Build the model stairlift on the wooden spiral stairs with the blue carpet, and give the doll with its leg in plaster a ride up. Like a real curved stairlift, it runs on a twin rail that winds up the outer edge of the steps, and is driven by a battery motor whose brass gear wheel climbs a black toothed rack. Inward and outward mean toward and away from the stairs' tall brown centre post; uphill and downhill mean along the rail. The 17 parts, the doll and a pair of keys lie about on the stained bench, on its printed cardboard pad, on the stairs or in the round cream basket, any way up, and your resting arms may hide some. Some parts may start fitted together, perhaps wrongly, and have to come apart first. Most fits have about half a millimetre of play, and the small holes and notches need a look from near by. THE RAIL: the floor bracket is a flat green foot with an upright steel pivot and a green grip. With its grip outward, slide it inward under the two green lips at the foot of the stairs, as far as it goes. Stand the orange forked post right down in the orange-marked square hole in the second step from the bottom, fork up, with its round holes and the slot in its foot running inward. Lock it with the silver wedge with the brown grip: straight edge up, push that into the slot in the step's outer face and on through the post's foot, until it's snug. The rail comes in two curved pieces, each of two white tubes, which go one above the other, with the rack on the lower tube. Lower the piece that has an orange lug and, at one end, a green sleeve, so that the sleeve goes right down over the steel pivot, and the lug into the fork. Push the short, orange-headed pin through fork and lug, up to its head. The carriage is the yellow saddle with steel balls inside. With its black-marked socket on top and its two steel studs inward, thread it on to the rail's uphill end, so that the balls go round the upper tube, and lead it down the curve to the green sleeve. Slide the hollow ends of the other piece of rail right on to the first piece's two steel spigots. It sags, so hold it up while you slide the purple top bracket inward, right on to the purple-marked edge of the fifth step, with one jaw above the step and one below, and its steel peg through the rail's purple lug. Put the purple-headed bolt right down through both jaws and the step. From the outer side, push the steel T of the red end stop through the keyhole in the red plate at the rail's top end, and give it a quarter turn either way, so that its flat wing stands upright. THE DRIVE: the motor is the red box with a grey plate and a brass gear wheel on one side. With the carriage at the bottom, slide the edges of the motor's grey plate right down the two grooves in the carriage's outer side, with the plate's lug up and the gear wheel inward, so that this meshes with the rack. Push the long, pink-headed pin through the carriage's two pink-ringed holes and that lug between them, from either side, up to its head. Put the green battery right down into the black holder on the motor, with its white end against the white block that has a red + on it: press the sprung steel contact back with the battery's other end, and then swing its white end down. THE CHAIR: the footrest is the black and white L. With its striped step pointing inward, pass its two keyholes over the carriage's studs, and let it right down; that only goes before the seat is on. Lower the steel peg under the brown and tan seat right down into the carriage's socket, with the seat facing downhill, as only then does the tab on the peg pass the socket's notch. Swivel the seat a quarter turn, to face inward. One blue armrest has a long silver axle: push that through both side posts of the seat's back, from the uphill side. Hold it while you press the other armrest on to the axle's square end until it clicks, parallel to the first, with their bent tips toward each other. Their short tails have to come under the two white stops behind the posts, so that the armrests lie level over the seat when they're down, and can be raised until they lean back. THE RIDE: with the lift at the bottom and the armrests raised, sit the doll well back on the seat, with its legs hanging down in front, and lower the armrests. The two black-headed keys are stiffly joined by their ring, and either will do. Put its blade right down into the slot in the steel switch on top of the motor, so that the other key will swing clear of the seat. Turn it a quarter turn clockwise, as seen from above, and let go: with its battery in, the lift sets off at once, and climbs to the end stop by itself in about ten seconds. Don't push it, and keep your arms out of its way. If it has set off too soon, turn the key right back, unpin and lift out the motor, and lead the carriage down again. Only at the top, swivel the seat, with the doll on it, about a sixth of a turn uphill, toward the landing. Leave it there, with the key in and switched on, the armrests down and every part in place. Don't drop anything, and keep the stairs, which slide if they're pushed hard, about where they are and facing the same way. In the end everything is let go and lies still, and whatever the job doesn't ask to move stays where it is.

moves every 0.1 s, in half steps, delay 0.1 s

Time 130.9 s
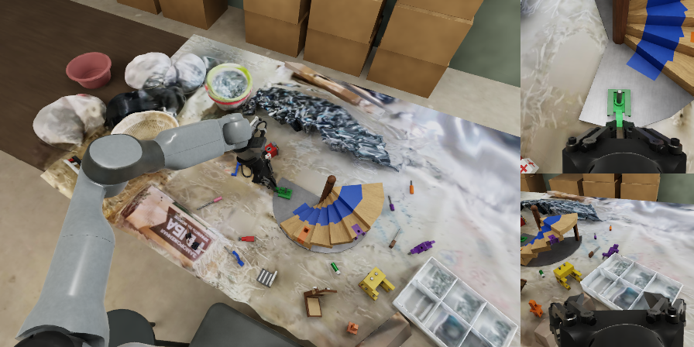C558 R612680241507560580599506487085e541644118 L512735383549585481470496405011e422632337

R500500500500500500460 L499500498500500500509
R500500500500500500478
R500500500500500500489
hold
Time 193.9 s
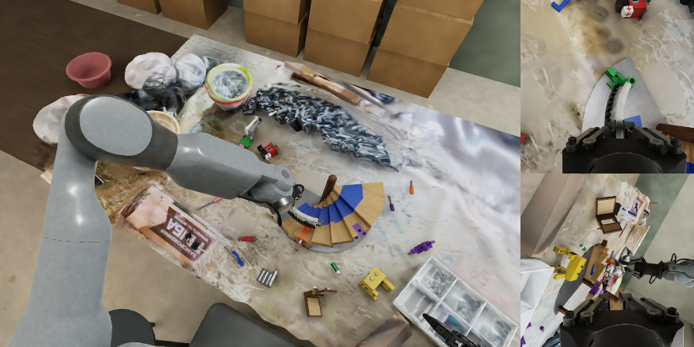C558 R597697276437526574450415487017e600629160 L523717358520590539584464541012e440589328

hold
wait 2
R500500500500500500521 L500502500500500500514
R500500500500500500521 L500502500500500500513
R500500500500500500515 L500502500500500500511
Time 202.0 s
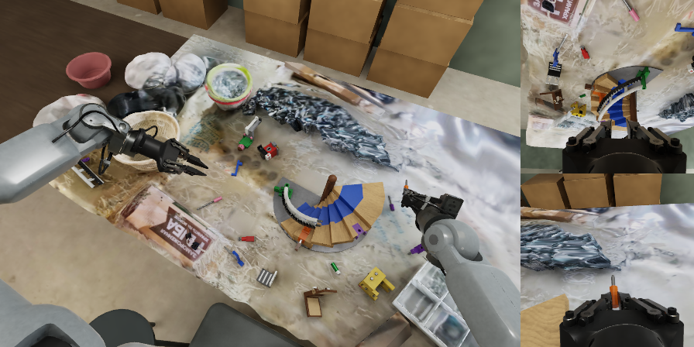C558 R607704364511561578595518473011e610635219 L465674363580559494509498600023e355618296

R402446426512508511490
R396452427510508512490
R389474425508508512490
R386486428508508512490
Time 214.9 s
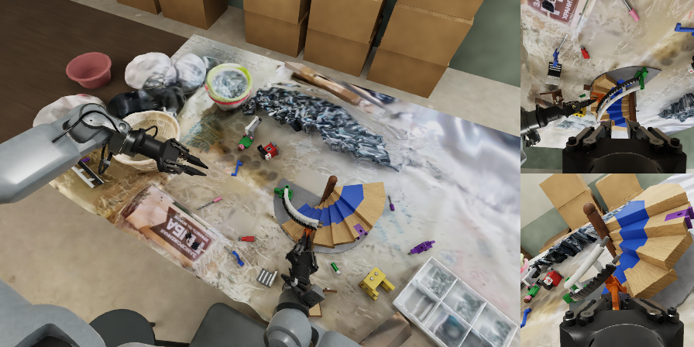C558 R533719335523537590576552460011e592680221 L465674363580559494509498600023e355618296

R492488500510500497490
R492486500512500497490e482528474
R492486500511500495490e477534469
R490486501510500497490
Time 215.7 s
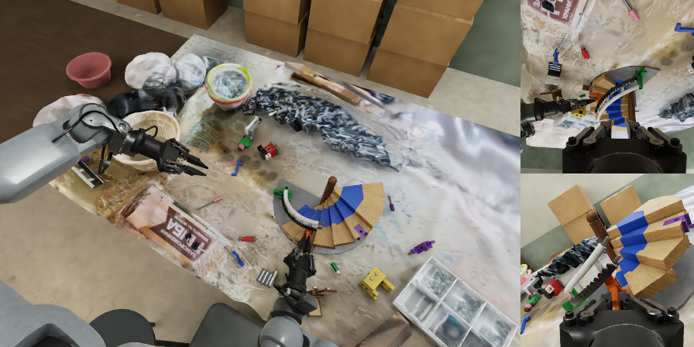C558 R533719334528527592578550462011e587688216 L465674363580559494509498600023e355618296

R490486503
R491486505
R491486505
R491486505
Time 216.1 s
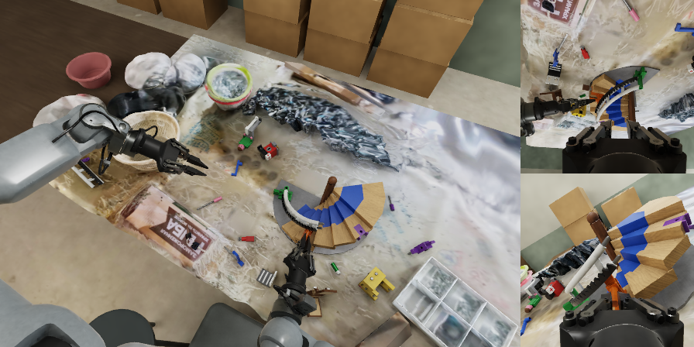C558 R533719334527526593578551463011e586689214 L465674363580559494509498600023e355618296

R491486505
R491486505
R490486503
R492486502
R492486502
R493486504
R493488504
R493488504
R493488504
R495488504
R495488504
R495488504
R495488504
R495488504
R495488504
R497488503
R497490503
R499490502
R499490504
R499490504
R499490504
R501490504
R501490504
R501490504
R501490504
R501490504
R501492502501498502490
R501494502
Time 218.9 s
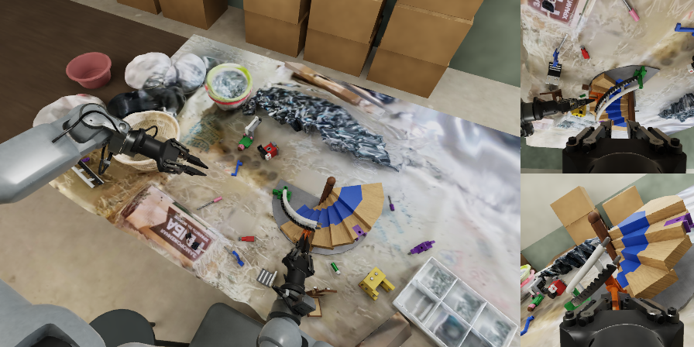C558 R532718334527526593578551463011e586689214 L465674363580559494509498600023e355618296

R502496501500498500490
R504498501e498506478
R504500501500498500490e497508476
R506500498
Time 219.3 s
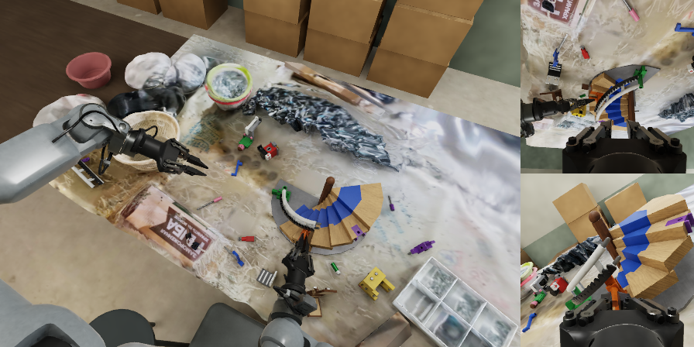C558 R532718334525527593578551465011e586689212 L465674363580559494509498600023e355618296

R506502498499498502490
R506502498
R506502498
R504502499e497504490
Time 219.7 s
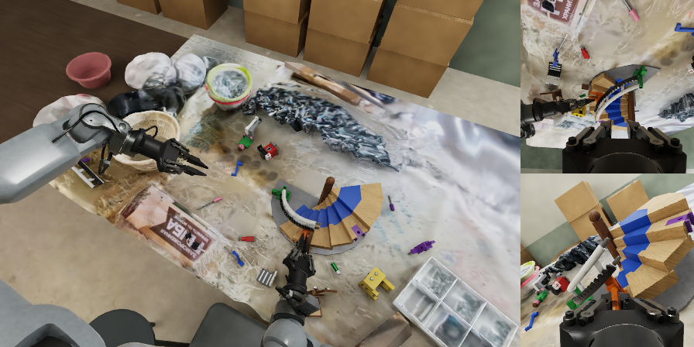C558 R532718334523527594578552466011e586689210 L465674363580559494509498600023e355618296

R504502499e497504490
R504502499
R504502499
R504502499
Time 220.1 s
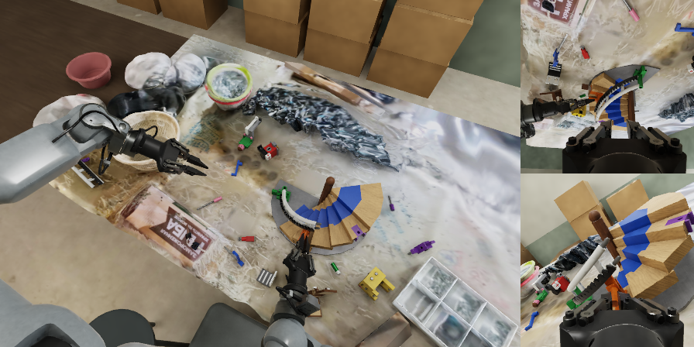C558 R532718334523527594578552466011e586690210 L465674363580559494509498600023e355618296

R504502499
R504502499
R504502499
R504502499
R502502499
R502502499
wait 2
R502502501500502500490
R501502502502504499490
hold
R499502504502502499490
R499502504e484516494
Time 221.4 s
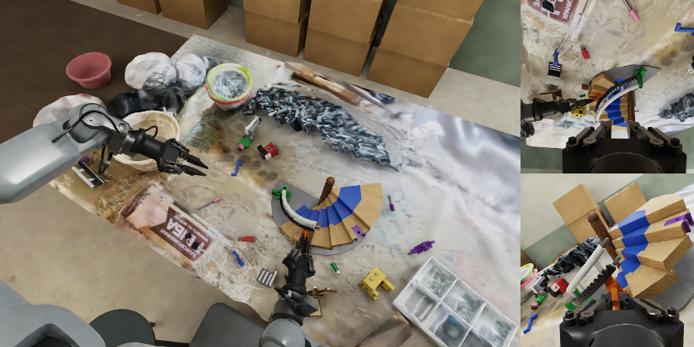C558 R532718334525526593578552465011e585691210 L465674363580559494509498600023e355618296

R499502504e486514494
R501502502
hold
hold
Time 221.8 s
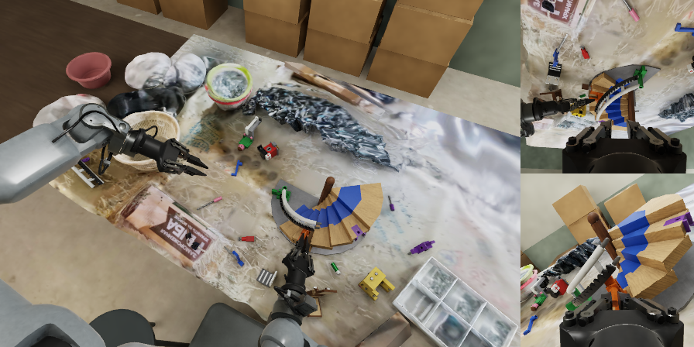C558 R532718334525526593577552465011e583692209 L465674363580559494509498600023e355618296

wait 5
R501502502500502500514
R501502502500502500513
R500504500498502501510
R499528488492500500500
R499528488492500500500
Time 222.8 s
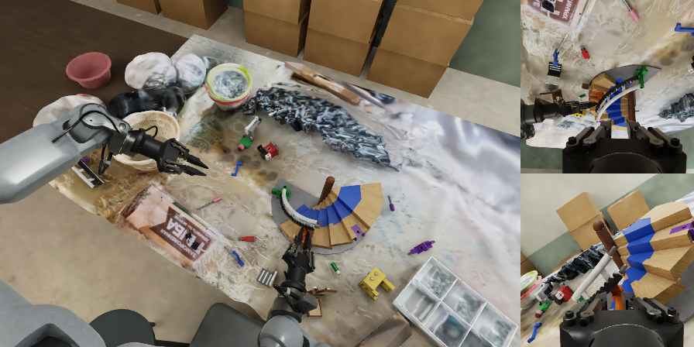C558 R532714336525522594578553466023e583693209 L465674363580559494509498600023e355618296

R501530487492502500500
R501530487492502502500
R499530488492500502500
R501532487492500500500
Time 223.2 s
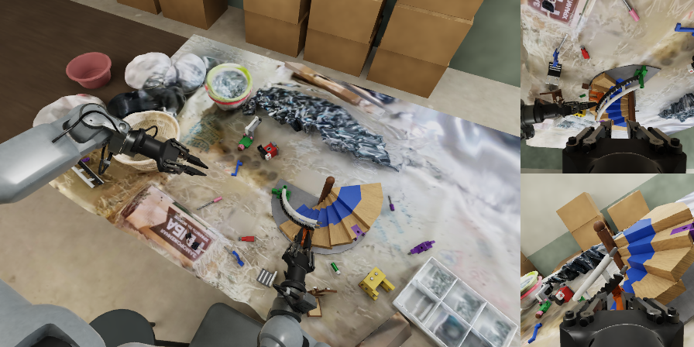C558 R532714336525522594578553467023e582693209 L465674363580559494509498600023e355618296

R499528475492502500500
R494524462492502500500
R485522446490500503500
R481522435490500503500
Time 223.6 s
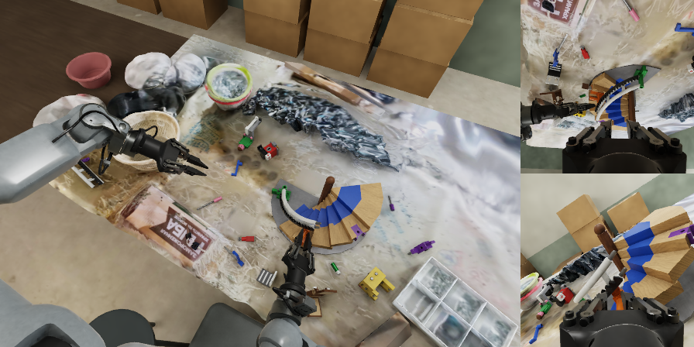C558 R531712333526522594577553466023e582693207 L465674363580559494509498600023e355618296

R486524444492500500500e495506460
R487530456490500501500e492508463
R496534470490500501500
R496530480490500503500
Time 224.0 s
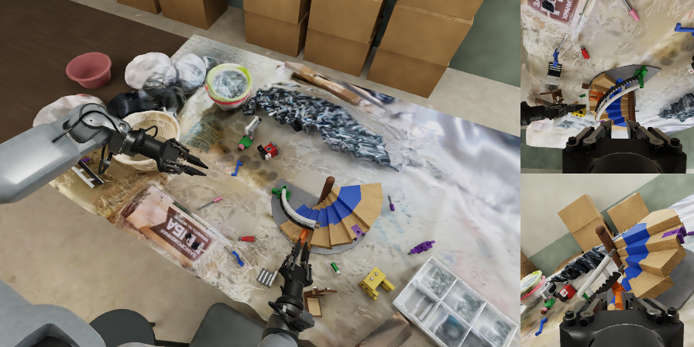C558 R529711326526522594578553466023e582693203 L465674363580559494509498600023e355618296

R500532485492500500500
R498530486492500500500
R500532485492500500500
R498534486490500501500
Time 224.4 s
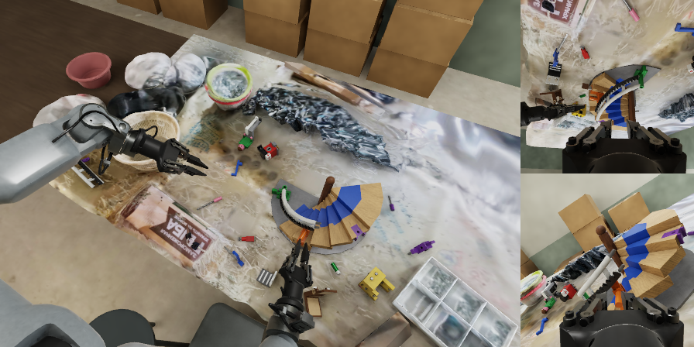C558 R529711326525522594578553467023e582693202 L465674363580559494509498600023e355618296

R498534486490502501500
R498530486492502502500
R497530488492500502500
R499532488492500500500
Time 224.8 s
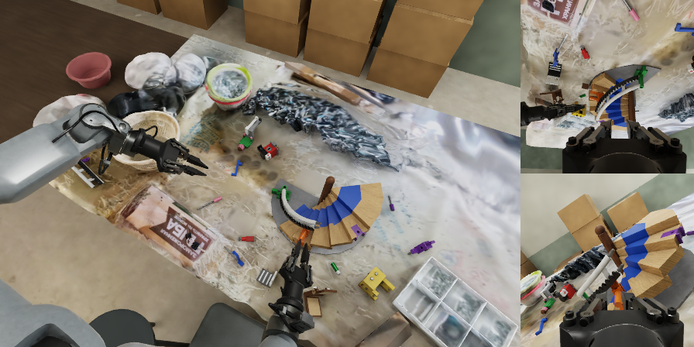C558 R529711326526522594578553466023e582693202 L465674363580559494509498600023e355618296

R501532487492500500500
R499532488492500500500
R498532486490500501500
R498532486490502501500
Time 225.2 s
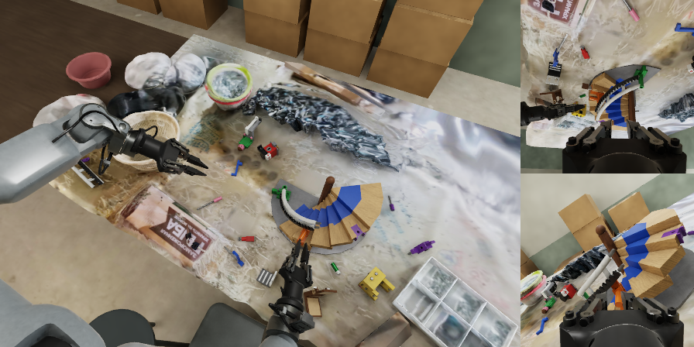C558 R529711326525522594578553467023e582693202 L465674363580559494509498600023e355618296

R499530488492502500500
R504514491493494498540
R510502493492490494540
R527484494492484486540
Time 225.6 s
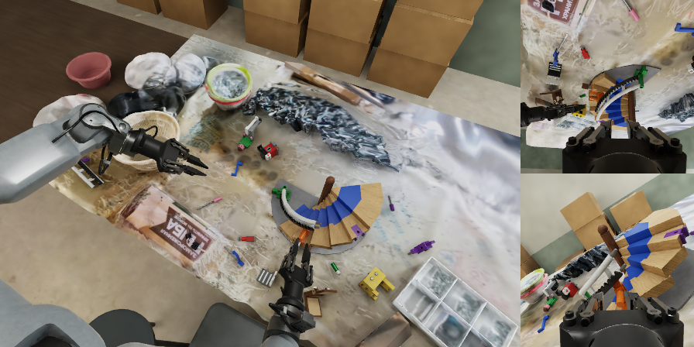C558 R529710326523522595579552468043e584691201 L465674363580559494509498600023e355618296

R534474497491478482531
R554484487489472476520
R567498479486466473509
R590524464483464468500
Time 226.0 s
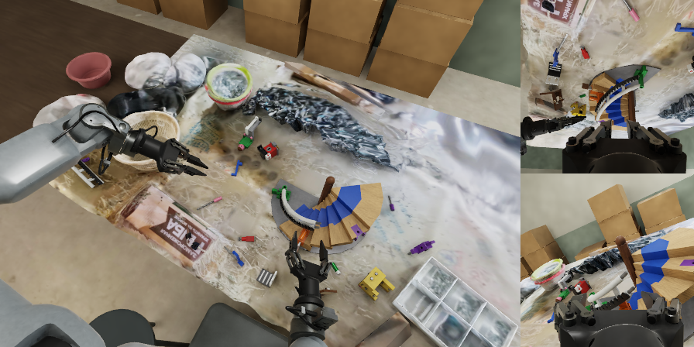C558 R533702327506522597590541485082e596675195 L465674363580559494509498600023e355618296

R604532456484462465500
R614548449482464466500
R621552449481466468500
R619550450479466471500
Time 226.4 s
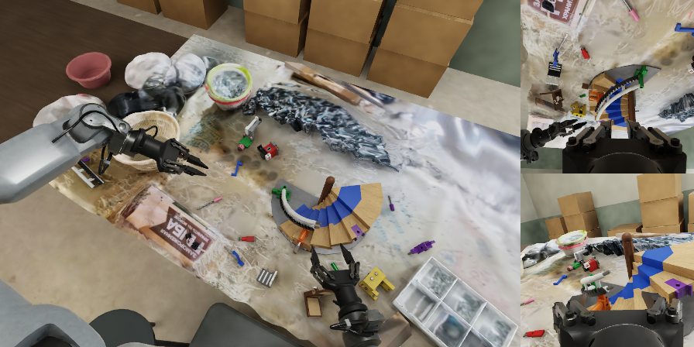C558 R546704320479529593597520515083e606648180 L465674363580559494509498600023e355618296

R619544450480468472500
R615538451476468475500
R611536452475470476500
R608528455475472478500
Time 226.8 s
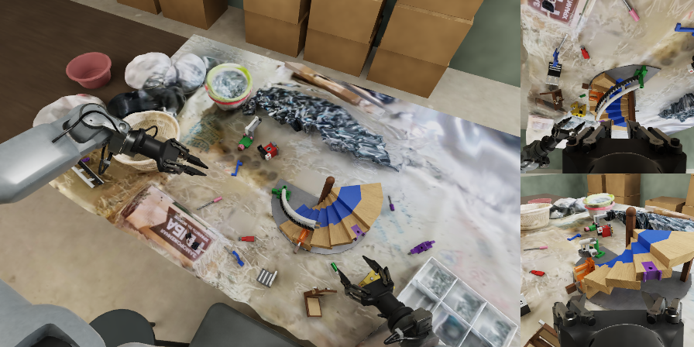C558 R565711309458550576589504546083e606634171 L465674363580559494509498600023e355618296

R598528456474472480500
R583526464475476484500
R567522473478482488500
R543518484486488494500
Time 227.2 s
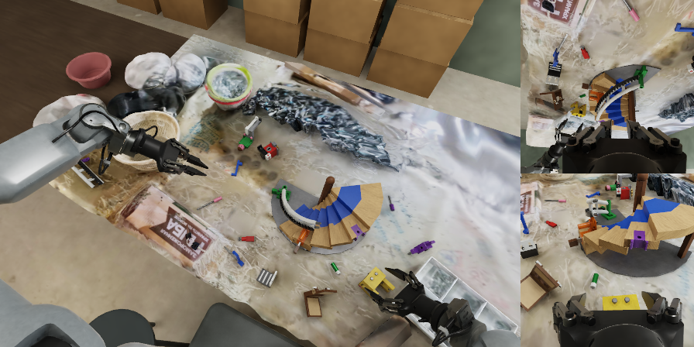C558 R578715301452566558578502562083e606634172 L465674363580559494509498600023e355618296

R529514492491494496500
R515514494494500500500
R508508498
R503510497497504503500
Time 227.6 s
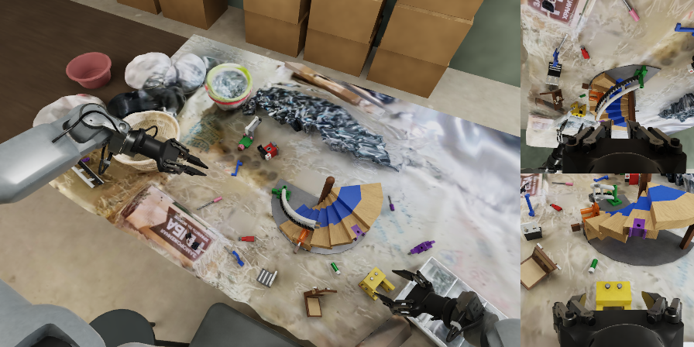C558 R583716299451571551574502567083e607636174 L465674363580559494509498600023e355618296

R503510497497504503500
R503510497499504502500
R505510495499506502500
R505510495497506503500
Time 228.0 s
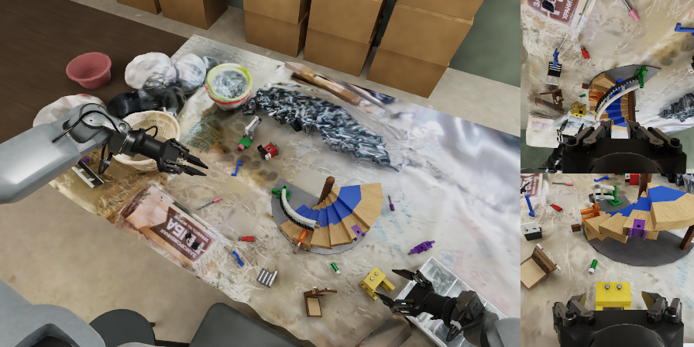C558 R583715300451571552574502567083e607636175 L465674363580559494509498600023e355618296

R502512493497504503500
R503510495497504505500
R503510495497504505500
R503510495497504503500
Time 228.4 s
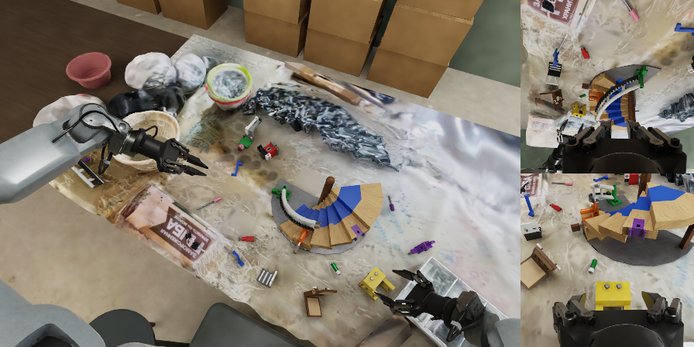C558 R583716299451571551574502567083e607636174 L465674363580559494509498600023e355618296

R501510496
R501510496
R501510496
R503510495
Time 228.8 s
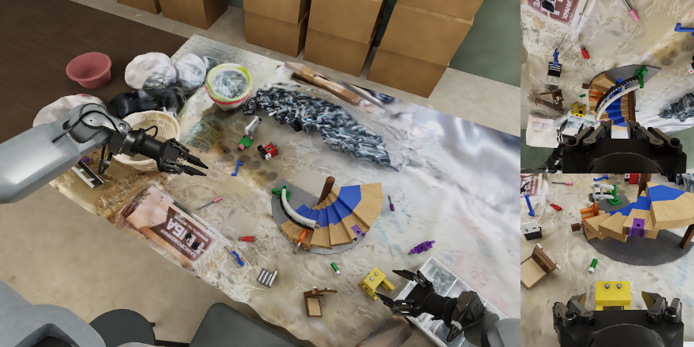C558 R583715299451571551574502567083e607636175 L465674363580559494509498600023e355618296

R503510495
R503508497
R501506498
R501506496
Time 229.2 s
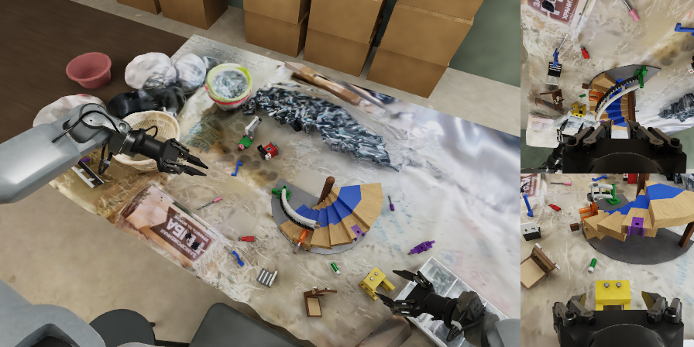C558 R583716299451571551575503566083e607637175 L465674363580559494509498600023e355618296

R501506496
R493518504
R485530513
R478540519
R477542521
R478538517
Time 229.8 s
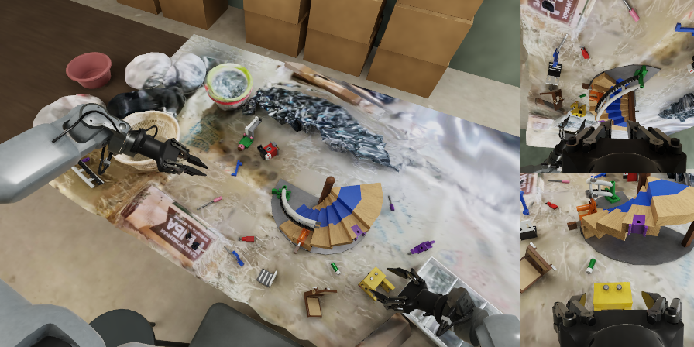C558 R581721303452571552575503566083e607639177 L465674363580559494509498600023e355618296

R480532512
R491520505
R498510499
R501506498
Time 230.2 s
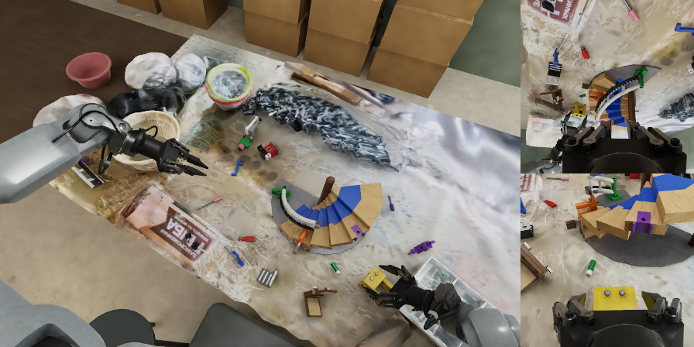C558 R578724305451570551575503566083e608642180 L465674363580559494509498600023e355618296

R501506498
R501506498
R501506498
R503506497
R501506498
R499504498
hold
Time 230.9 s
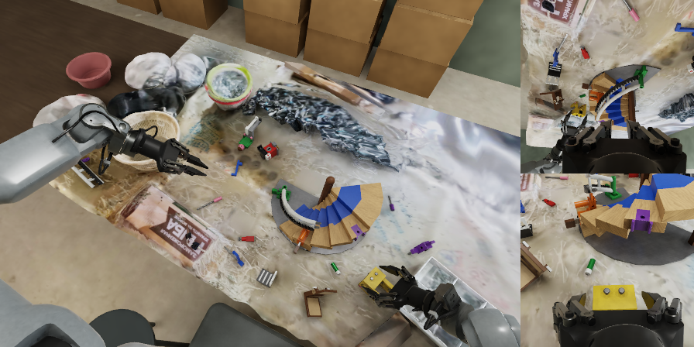C558 R578725305451571551575504566083e608642181 L465674363580559494509498600023e355618296

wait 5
R500500500500500500460
R500500500500500500460
R500500500500500500460
R500500500500500500460
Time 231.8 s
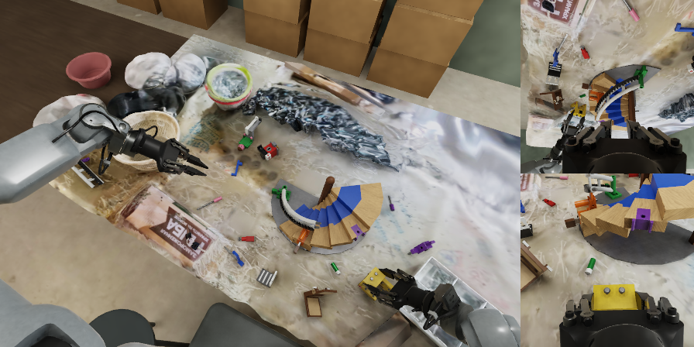C558 R578725305451571551575504566058e608642181 L465674363580559494509498600023e355618296

R500500500500500500460
R500500500500500500460
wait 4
R500480500 L514502492499504498500
R500460500 L528504482499508496500
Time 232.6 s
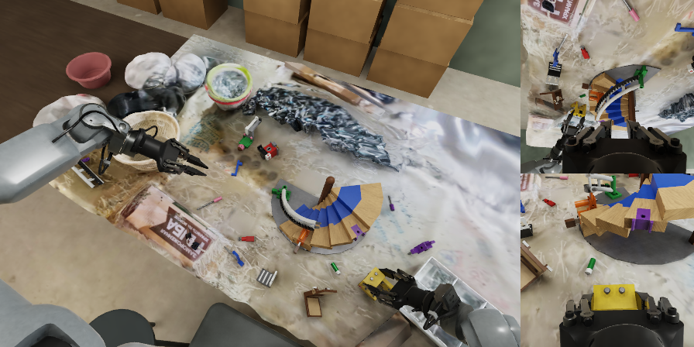C558 R578725305451571551575504566058e608642180 L465674363581559494509498600023e356618296

R497440505 L554510462498514492500
R496432507504500501490 L575514448497518488500
R474438511510496506490 L588518436495524489500
R456448514513492509490 L593520432495526489500
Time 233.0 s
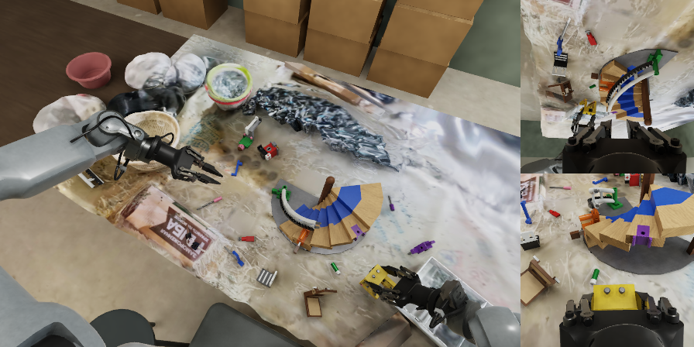C558 R575714305449569552575505566058e608639179 L479676354584552482522498598023e363613304

R426448517515488515490 L596522433494524487500
R408442522518486520490 L595522432494524485500
R394440524521486521490 L593522432494524487500
R394442524521486521490 L592520437494524487500
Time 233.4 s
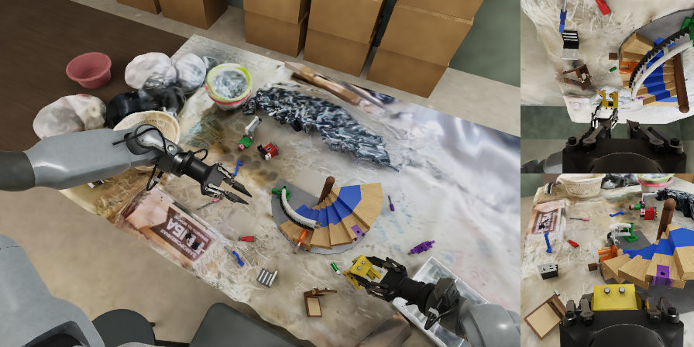C558 R561705308439557554569505572058e608640179 L496679342584543468536498593023e374609315

R392442522521484521490 L578516447496520487500
R393442524521484521490 L567516456497516488500
R391440525519484522490 L544512473498510492500e529532523
R389440525519486522490 L532508481499506496500e514534513
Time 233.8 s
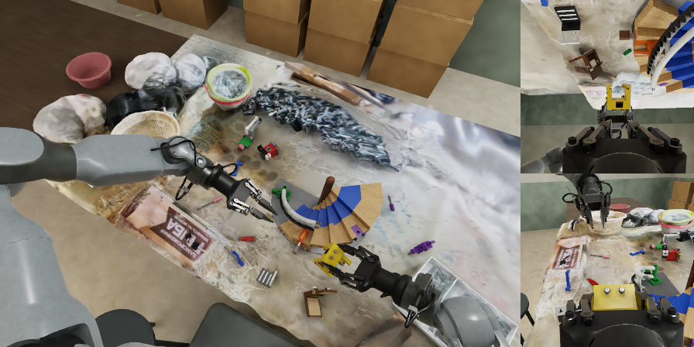C558 R539693313425538554560505580058e608645184 L512682330582535455549497587023e388612325

R403446523518488520490 L513502494
R415454516515488517490 L506500498
R441466512510492512490e500512531
R459474510507494509490e503504524 Le491518498
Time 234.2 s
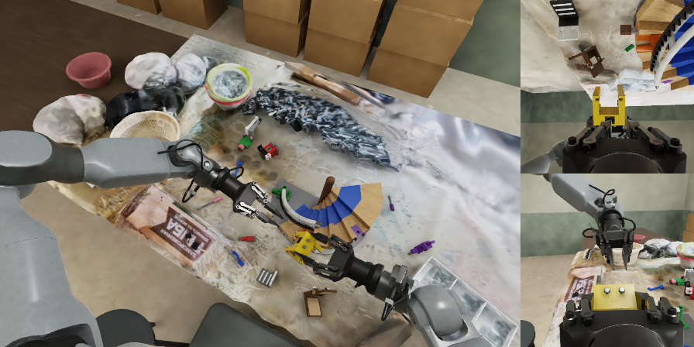C558 R524686316418524552554503584058e608651190 L513682330582534454550497587023e388615326

R481486505 Le491518498
R495492504
R501496502
R501496502
